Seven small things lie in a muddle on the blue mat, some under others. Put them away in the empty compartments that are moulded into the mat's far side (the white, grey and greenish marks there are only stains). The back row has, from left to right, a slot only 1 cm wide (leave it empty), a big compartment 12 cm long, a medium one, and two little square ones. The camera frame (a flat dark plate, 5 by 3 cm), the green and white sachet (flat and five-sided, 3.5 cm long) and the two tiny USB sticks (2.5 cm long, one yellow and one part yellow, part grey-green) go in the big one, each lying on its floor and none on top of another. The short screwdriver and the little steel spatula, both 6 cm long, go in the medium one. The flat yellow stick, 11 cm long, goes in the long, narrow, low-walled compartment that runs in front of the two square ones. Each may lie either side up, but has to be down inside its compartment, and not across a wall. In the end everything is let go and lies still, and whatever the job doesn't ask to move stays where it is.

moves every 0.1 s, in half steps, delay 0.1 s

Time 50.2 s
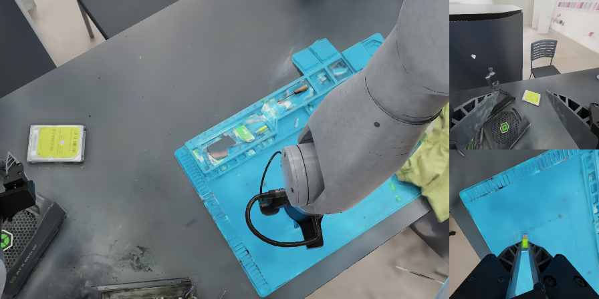C572 R533732295500600500482500598008e554593306 L423671296471558576593498537083e424665178

hold
R496502507e500500500
R481506529500496504493e493504501
R463510557501490507493e486508501
R452510581501484507493e478512502
R446508598501480507493e474516501
R448504611502476505493e471518502
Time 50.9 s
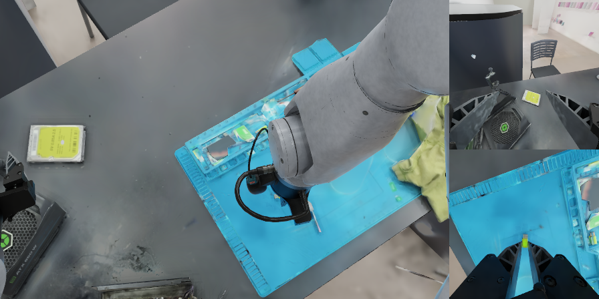C572 R524734309495600498471501596008e551595306 L423671296471558576593498537083e424665178

R453498616503474502493e469520501
R462490612505472498493e469520501
R472484602506472494493e472518500
R480482588505476491493e477516501
R485482567504482493493e482514499
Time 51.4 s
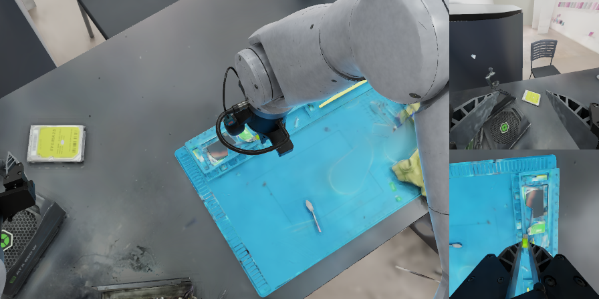C572 R516731334498600499450500586008e545599306 L423671296471558576593498537083e424665178

R492488542502490497493e488508500
R497496517e494504499
R498500503
R497502501
hold
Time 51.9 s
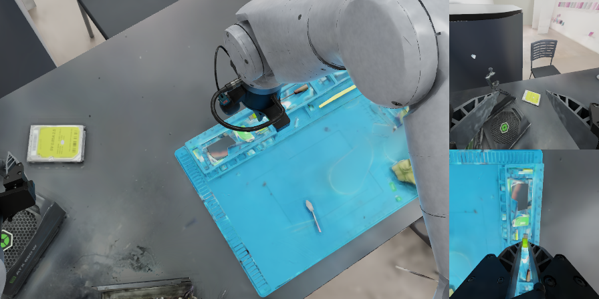C572 R516729339500600500446500584008e543601306 L423671296471558576593498537083e424665178

hold
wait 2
R500518500
R500536500
R501538498
R499530497
